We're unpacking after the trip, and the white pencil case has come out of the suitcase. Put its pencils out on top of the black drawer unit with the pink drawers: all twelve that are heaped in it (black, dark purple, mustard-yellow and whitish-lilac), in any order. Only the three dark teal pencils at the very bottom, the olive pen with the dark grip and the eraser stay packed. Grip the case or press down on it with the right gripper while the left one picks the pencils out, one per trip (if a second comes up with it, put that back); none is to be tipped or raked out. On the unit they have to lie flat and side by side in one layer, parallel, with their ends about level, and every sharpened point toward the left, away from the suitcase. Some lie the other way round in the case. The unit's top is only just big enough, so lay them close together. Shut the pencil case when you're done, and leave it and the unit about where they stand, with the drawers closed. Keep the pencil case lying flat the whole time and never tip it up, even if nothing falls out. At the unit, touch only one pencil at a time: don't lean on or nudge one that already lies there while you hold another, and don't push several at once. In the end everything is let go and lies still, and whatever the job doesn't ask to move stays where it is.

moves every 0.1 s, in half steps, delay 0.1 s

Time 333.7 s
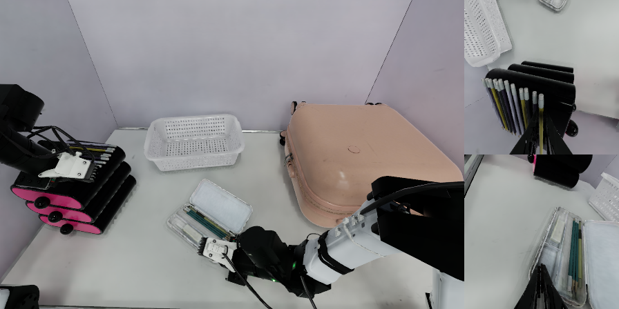C542 R489646315424553537524470592000 L405603342508592539487539409005

R489474507504500509500 L498504499500500500510
R489474507504500509500 L498504499500500500508
R489472507504500509500
R489474507504500509500
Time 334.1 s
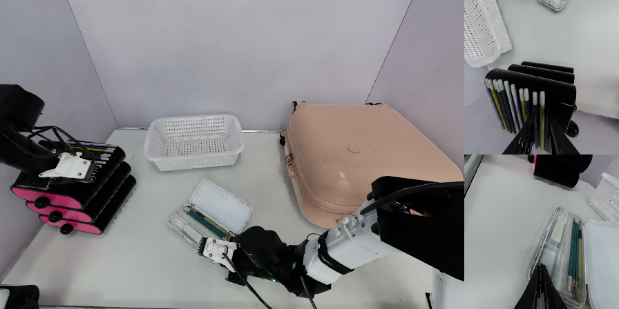C542 R489646315424553537524470592000 L405603342508592539487539409014

R489474507504500509500
R489474507504500509500 L498494496
R490474505504500509500 L498486492
R489474507504500509500 L497466482
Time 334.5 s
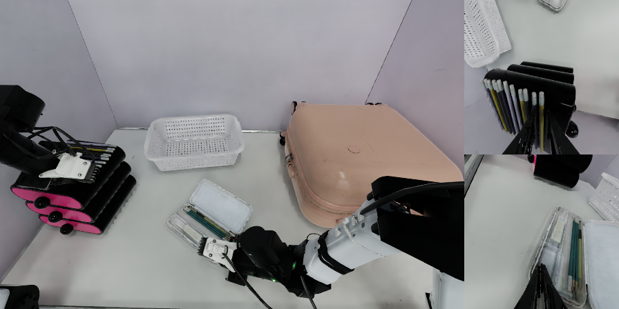C542 R489646315424553537524470592000 L405603341508592538487539409014

R489474507504500509500 L497446475
R490474505504500509500 L516416470504486493500
R490474505504500509500 L536396473505474489500
R490474505504500509500 L577410480498448477500
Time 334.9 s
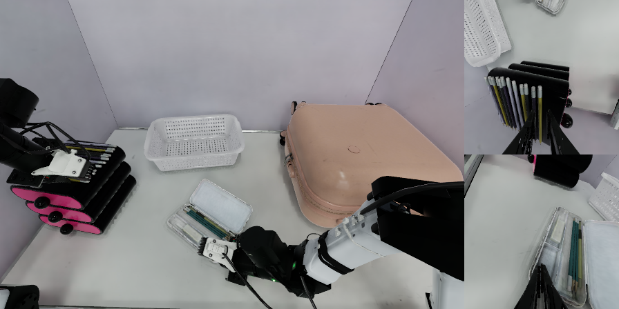C542 R489646315424553537524470592000 L406595339508592539490539409014

R490474505504500509500 L605432488488424466500
R489474507504500509500 L619466502478396456500
R490474505504500509500 L619488513471376451500
R490474505504500509500 L618498522471358449500
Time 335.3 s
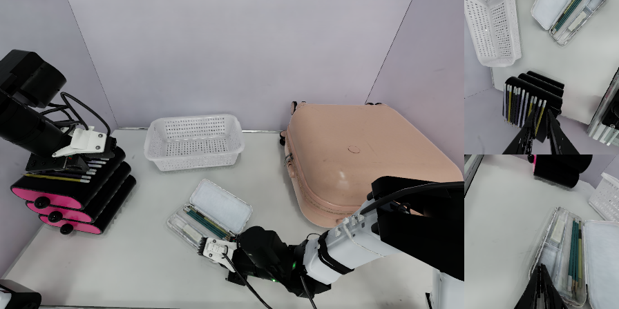C542 R489646315424553537524470592000 L426588338511593534521532407014

R490474505504500509500 L625496526472348447500
R490474505504500509500 L634498532472336447500
R490474505504500509500 L644502534469328445500
R490476505504500509500 L650510535466320448540
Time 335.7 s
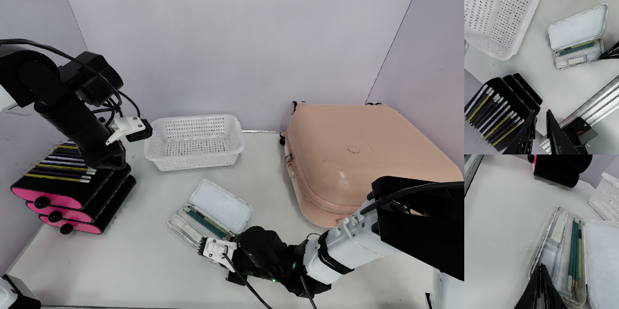C542 R489646315424553537524470592000 L442590342510596527571512431014

R490476505504500509500 L655516536464314449540
R490476505505500508500 L659524536463312453540
R490476505505500508500 L663530534461312457539
R490476505505500508500 L663542529461316461534
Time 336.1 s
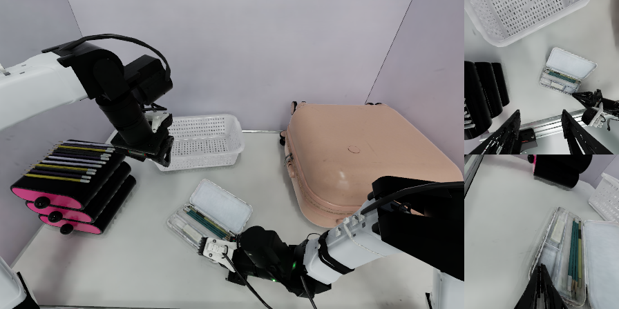C542 R489646315424553537524470592000 L463594348509598520599491494083

R490478505505500508500 L663554527459320467517
R490480505503500507500 L648576520460334473500
R490480505503500507500 L632594512461348480500
R490480505503500507500 L596616501469386490500
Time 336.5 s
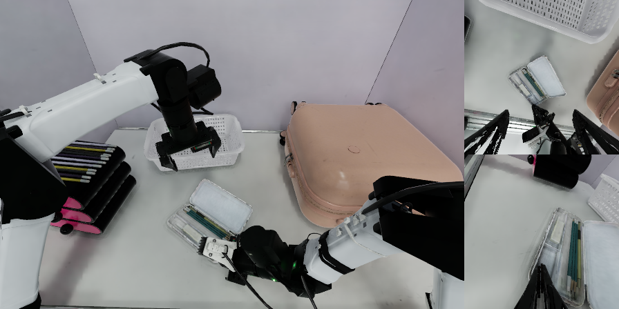C542 R488646315424553537524470592000 L483603353510599513584484552091

R490482505503500507500 L567622495477424495500
R490482505503500507500 L535604493489456498500
R490484505503500507500 L533588507499474494500
R491484504503500507500 L532572513503484492500
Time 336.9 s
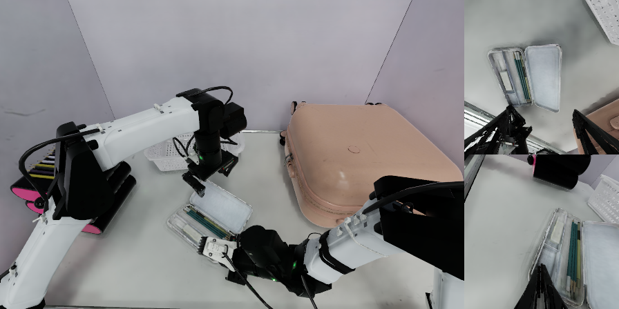C542 R488645315423552537524470592000 L490625352504600503566495575091

R491484504503500507500 L530558516505490492500
R491484504503500507500 L526548511504494493500
R491484504503500507500 L521540508503496495500
R491484504503500507500 L516526505
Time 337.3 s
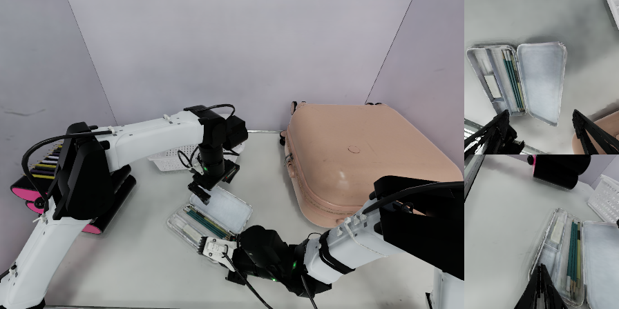C542 R488645315423552537524470592000 L492632353506600505564492576091

R491484504503500507500 L512514503
R492484505503500507500 L508508498
R492486505501500506500 L505508496
R493490503 L503508495
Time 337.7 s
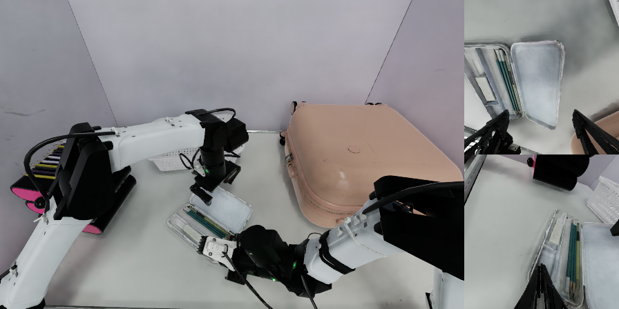C542 R488644315423551538525470592000 L492633354507600506564491576091

R495492504 L505504496
R495494504 L505500496
R496494502 L505500496
R494494501 L505500496
R494494501 L505500496
R495494504 L505500496
R496494502 L505500496
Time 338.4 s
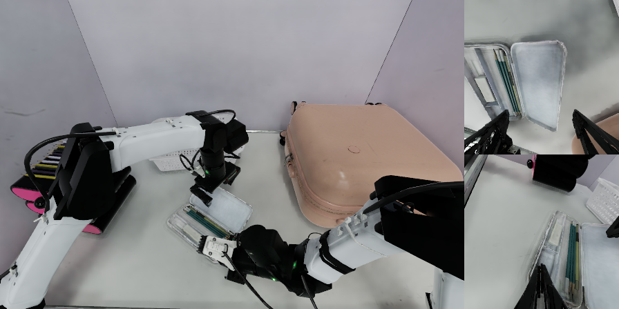C542 R488644315422551538525470592000 L492633354507600506564491577091

R496494502 L505500496
R496494502 L504500498
R496494502
R496494502
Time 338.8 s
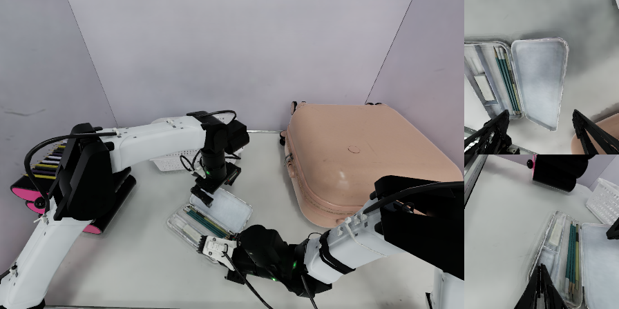C542 R488644315422551538525470592000 L493633353507600506563491577091

R496494502
R496494502
R503486499 L503510495497498501500
R508476495 L506522490
R525464487 L507544493
R543464480 L508562495
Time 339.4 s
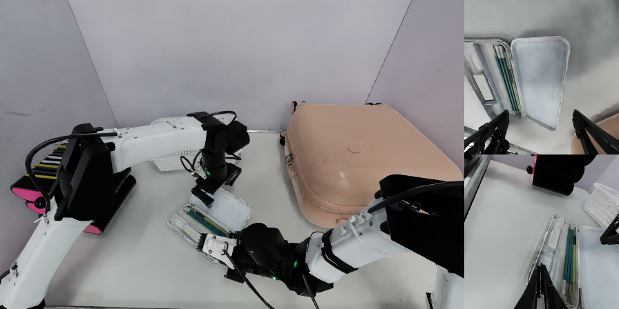C542 R487638315420546538526469592000 L494635353507600505562491578091

R569470470498502492500 L506570499
R580478463497502486500 L507570504
R582480459495502485540 L507552504
R580482458493502484540 L507536504
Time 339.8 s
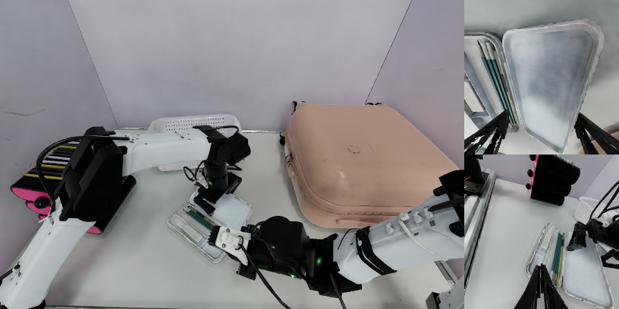C542 R495626311418542538526469591008 L494645352506600504562493578091

R576494465495502482540 L503510499
R570510471494504480540 L497490493
R559530478493504477540 L486476482
R547544482492504476534 L476460471
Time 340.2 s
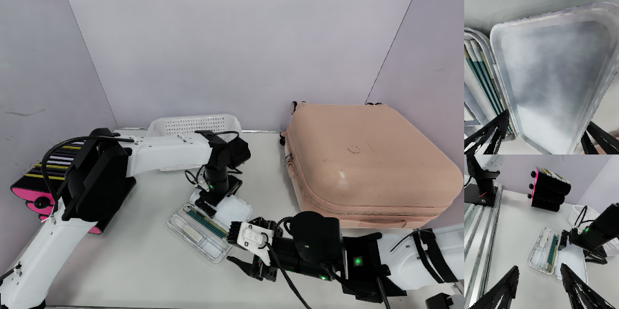C542 R502615307416540538526469591078 L494647352506600504562493578091

R536554487492504476514 L465430454
R529558492492504479507 L456402442
R523556493494504480500 L451390431506500494500
R520554494495504482500 L445392425506498494500
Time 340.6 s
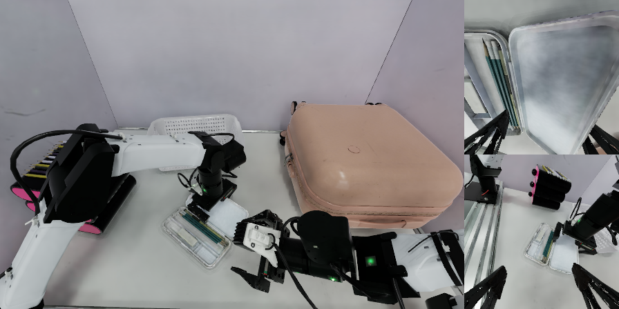C542 R504616306418543537525469592091 L488641345505600503562494578091

R520550494495504482500 L439422424
R519548496495504485500 L440452430
R519548496495504485500 L443482436499498502500
R518546495495504485500 L447498441498498503500
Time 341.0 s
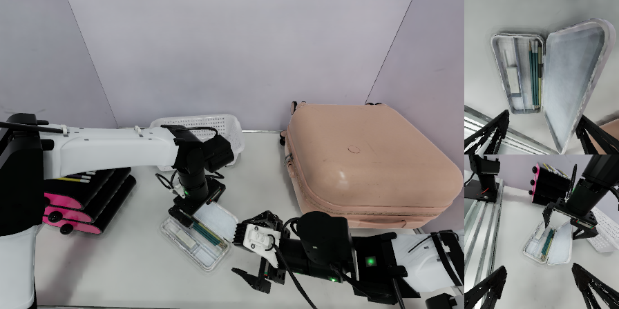C542 R505616306418544537525469592091 L479632333505600503562494578091

R517544496495504485500 L454508445498500503500
R517544496495504485500 L459512448498500503500
R517544496495504485500 L465518454498500503500
R517544496497504486500 L471524460498498503500
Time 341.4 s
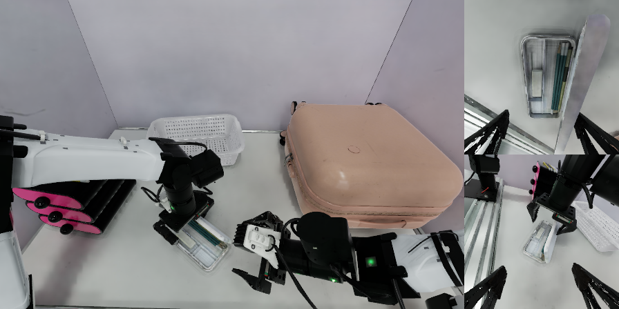C542 R505617306418544537525469592091 L472637324501600500562500578091

R517542496497504486500 L477528469499498502500
R517540496497504486500 L482530477499498502500
R514536497496504488500 L488526485
R511534497496502488500 L494524491
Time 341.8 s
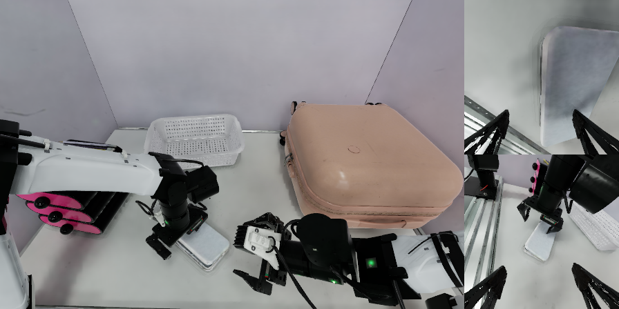C542 R506618306419545537525469592091 L468643320497600497562504578091

R511534497497502489500 L497522493
R511532497497502489500 L499520494
R511532497496502491500 L499516497
R511532497496502491500 L499520497
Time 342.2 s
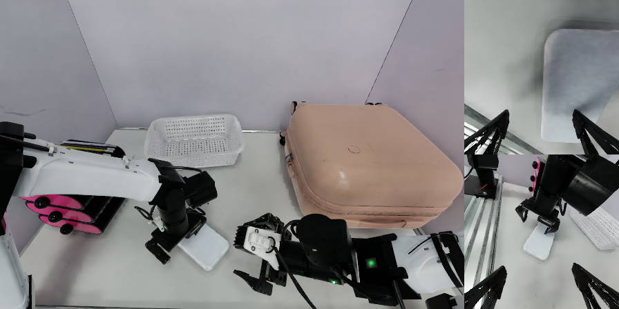C542 R506618306419546537525469592091 L468646319498600498561503579091

R511532497496502491500 L499520497
R511532497496502491500 L498518496
R511530497496502491500 L498518496
R508528498496502491500 L498518496
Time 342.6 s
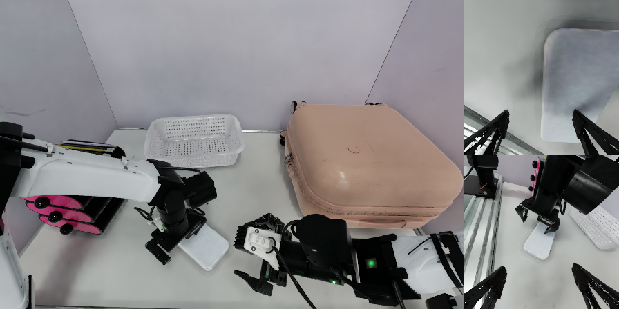C542 R506619306420547537525470592091 L468646319499600498561502579091

R506524499498502492500 L498504496
R504520500500502493500 L498488496
R504518500500502493500 L498462496
R503518499499502494500 L498434496
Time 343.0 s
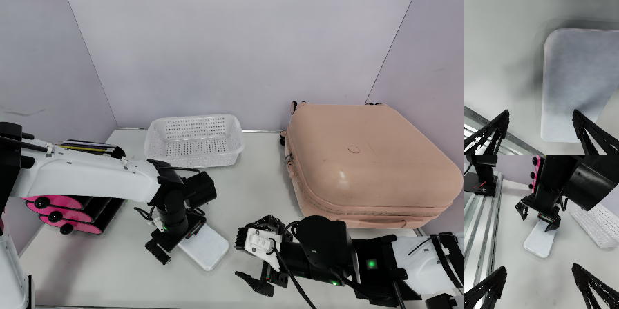C542 R507620306420547538525470592091 L468646319499600498561502579091

R503518499499500494500 L499402497
R504518498499500494500 L501372498
R503518499499500494500 L496366495
R503518499499500494500 L486372489
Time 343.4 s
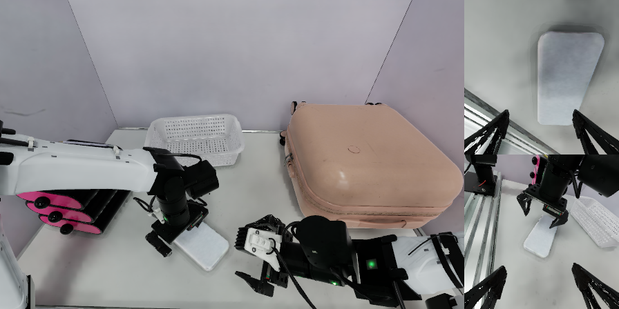C542 R507620306420547538526470592091 L471633321502600500561499579091

R503518499499500494500 L477402483497502505500
R503518499499500494500 L474424481496502507500
R503518499499500494500 L476448482496502507500
R503518499499500494500 L481462486
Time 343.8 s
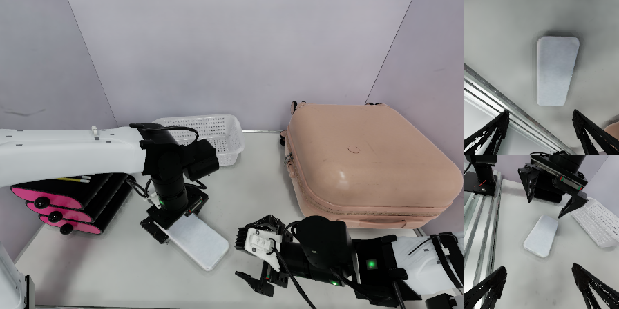C542 R507620306420547538525470592091 L470623321500600499561501579091

R503516499 L486470489
R501510498 L489472491
L492474495
L493474496
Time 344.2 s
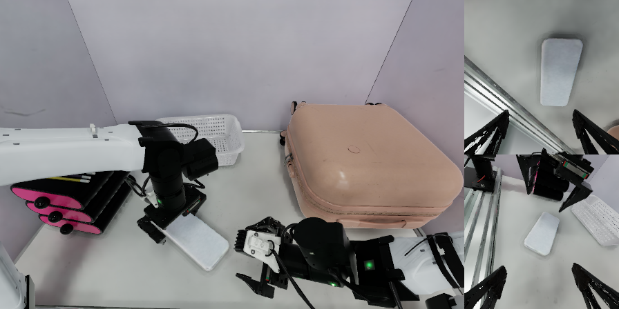C542 R507622306421549537525470592091 L469622320498600498561503579091

L495472497
L495474497
L495472497
L495474497
L495474497
L495474497
L493474496
L495474497
L495476497
L495478497
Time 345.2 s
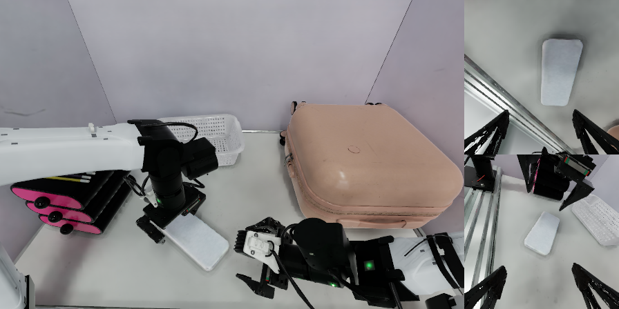C542 R507622305422549538525470592091 L469622320498600498561503579091

L495480497
L495480497
L497480498
L497480498
L497480498
L497480498
L497480498
L497482498
L497486498
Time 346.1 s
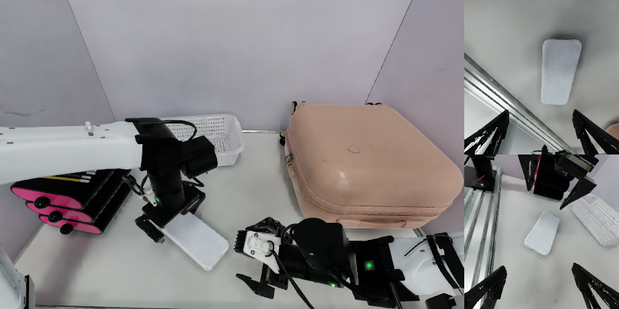C542 R507622305422549538525470592091 L469620320499600498561502579091

L497494498
hold
hold
hold
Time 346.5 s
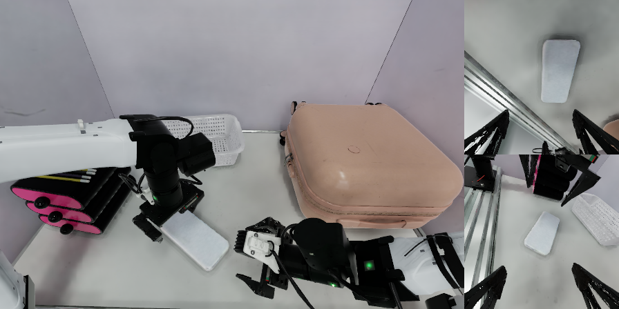C542 R507622305422549538525470592091 L468619319499600499561501579091

L499510497500500500460
L496518495500500500460
L492538490500500500460
L485558486499500502460
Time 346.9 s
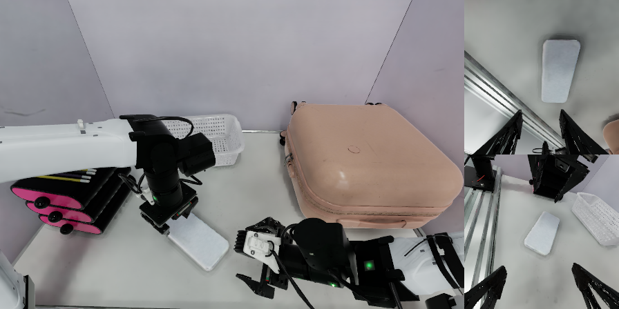C542 R507622305422549538525470592091 L468619319499600498562502579047

L486580484500500500460
L491592487501500498471
L497600493502500497490
L504600498503498495500
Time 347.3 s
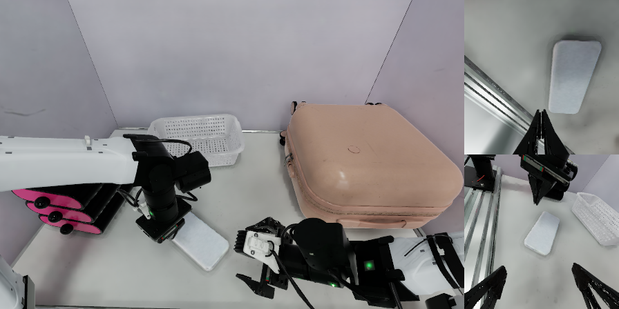C542 R507622305422549538525470592091 L464632315496600497562505578000

L510594504504498493500
L511592505503498495500
L510584506
L507576504
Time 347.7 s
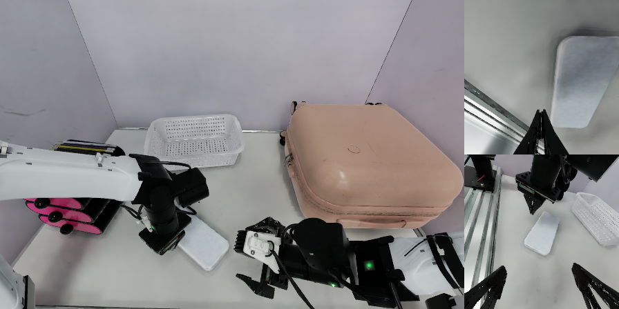C542 R507622305422549538525470592091 L464641315499600498562502578000

L503562502
L500552500
L497542498
L493536496
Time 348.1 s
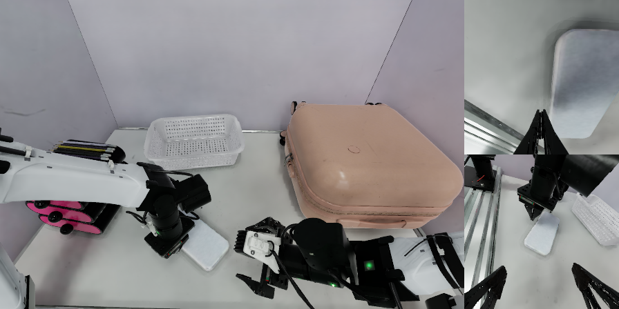C542 R507622305422549538525470592091 L466645317501600500562500578000

L490534494
L488532493497498505500
L486532491497498505500
L486532491496498507500
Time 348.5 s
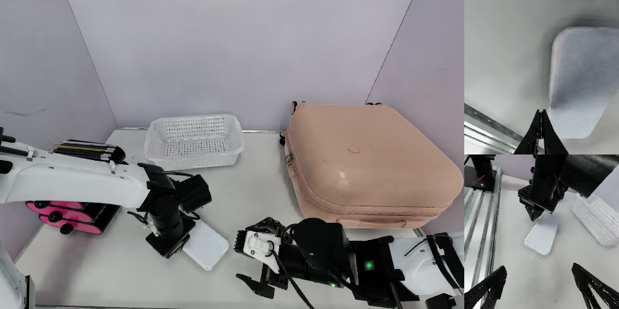C542 R507622305422549538525470592091 L466645317501600500562499578000

L488532493497498505500
L488530493497498505500
L488530493497498505500
L488530493496498507500
L488530493496498507500
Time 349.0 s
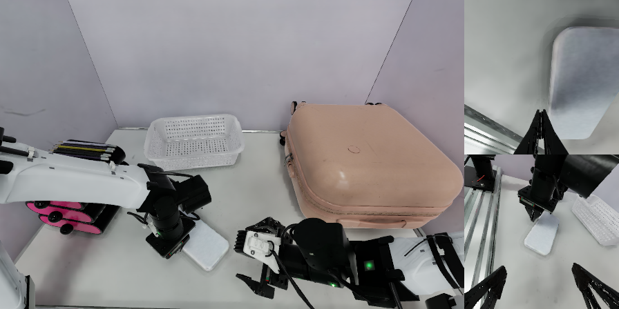C542 R507622305422549538525470592091 L466645317502600500562499578000

L488530493496498507500
L488530493496498507500
L488530493496498507500
L488528493497498505500
L492518495
L497506498
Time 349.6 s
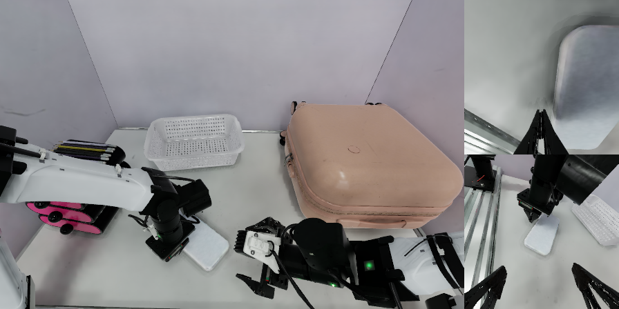C542 R507622305422549538525470592091 L465649316498600498562503578000

hold
hold
hold
hold
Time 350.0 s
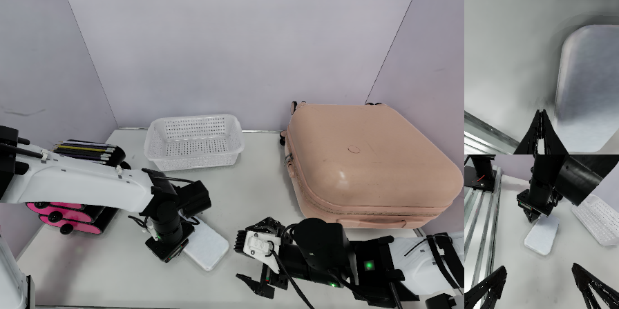C542 R507622305422549538525470592091 L465649316499600498562502578000

L508500510
L516500520
L528500531
L537496542
L540490546
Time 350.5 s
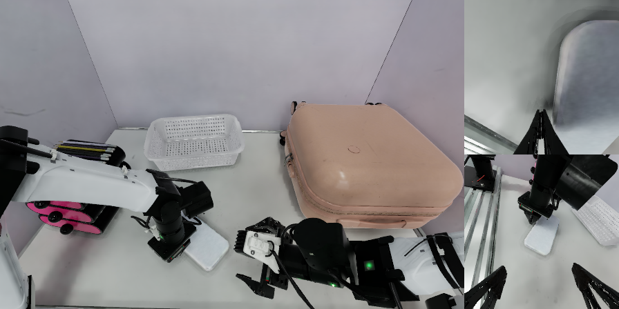C542 R507622305422549538525470592091 L468651318498600498562502578000

L532488546
L525490544
L520490539
L514492530
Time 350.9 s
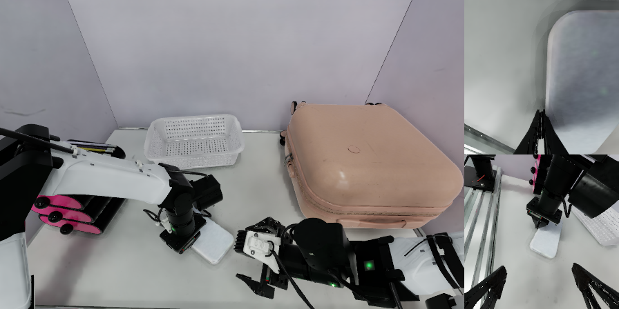C542 R507622305422549538525470592091 L473651323499600498561502579000

L510490525
L506490520
L504490519
L496484510
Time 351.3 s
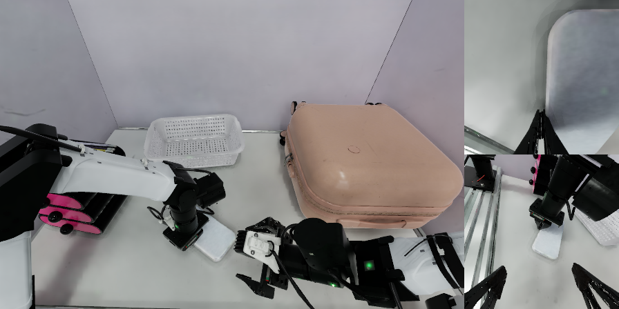C542 R507622305422549538525470592091 L473651323499600498561502579000

L490478501
L483448494
L478420486
L480388487501502498540
L483370489501502498540
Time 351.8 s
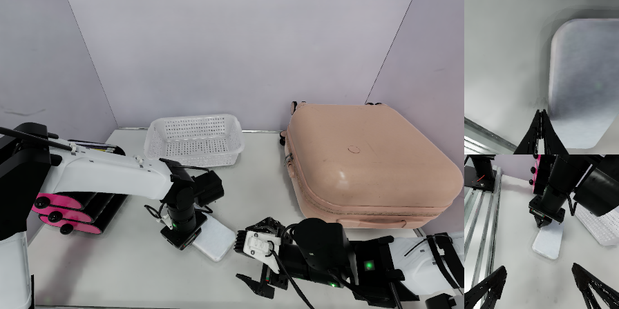C542 R507622305422549538525470592091 L471645322499600498561502579009

L489368495500502500540
L492372497500502500540
L487394494499502502540
L485416490498502503533
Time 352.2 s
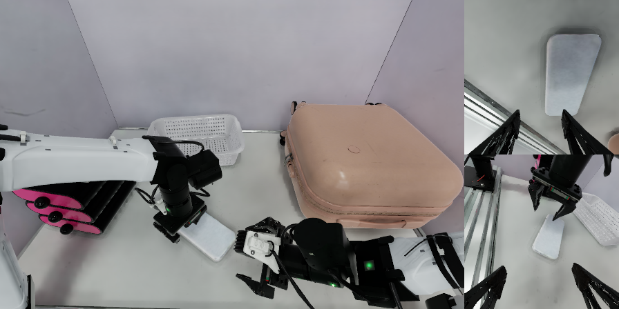C542 R507622305422549538525470592091 L472628322500600499561500579082

L485442490498502503513
L487458494499502502507
L490468496
L496470500
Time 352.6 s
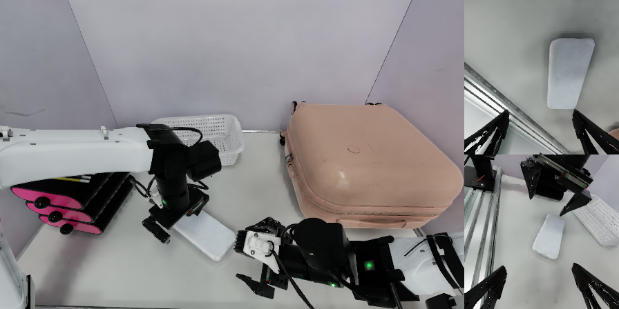C542 R507622305422549538525470592091 L470625321498600497561504579091

L499470502
L499470502
L501470503
L501470503
L501470503
L501470503
L501470503
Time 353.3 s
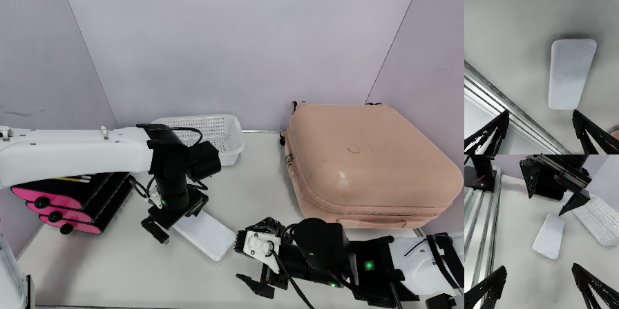C542 R507622305422549538525470592091 L470625321497600497561504579091

L501472503
L501478503
L499488502
hold
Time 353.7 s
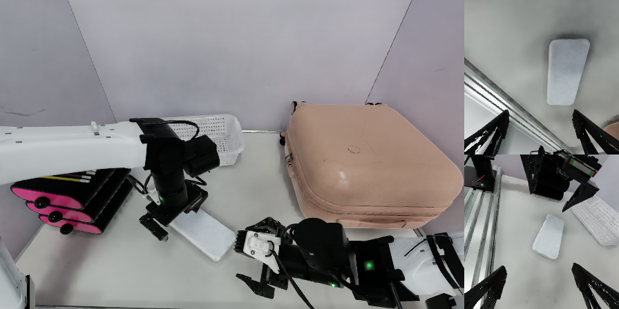C542 R507622305422549538525470592091 L470621321499600499561501579091

hold
hold
hold
hold
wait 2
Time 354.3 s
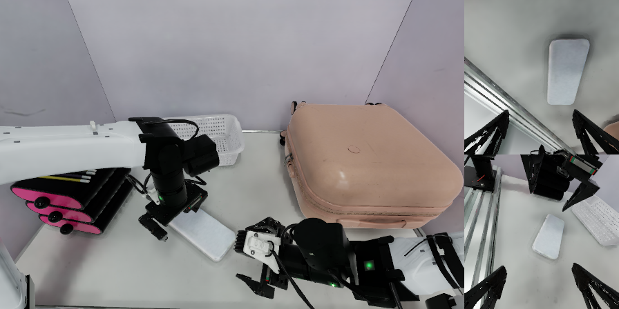C542 R507622305422549538525470592091 L470621321499600499562501579091

hold
hold
hold
hold
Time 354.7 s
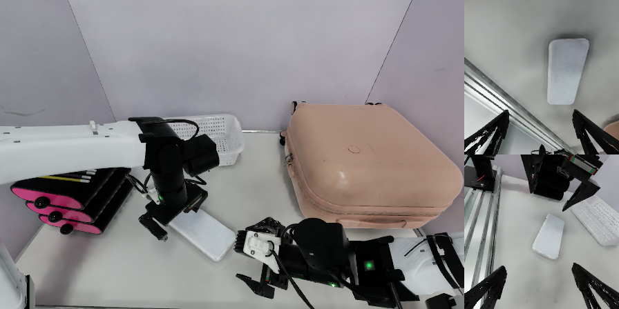C542 R507622305422549538525470592091 L470621321499600499562501578091

hold
hold
hold
hold
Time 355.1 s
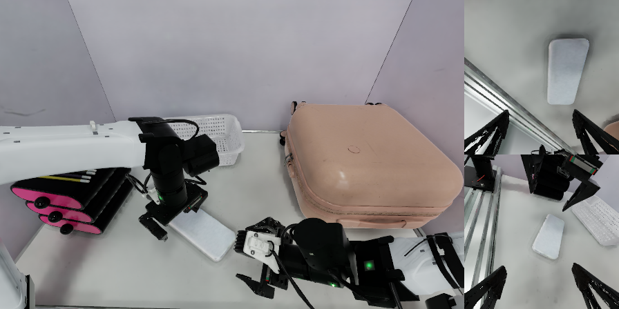C542 R507622305422549538525470592091 L470621321499600499562501578091

done
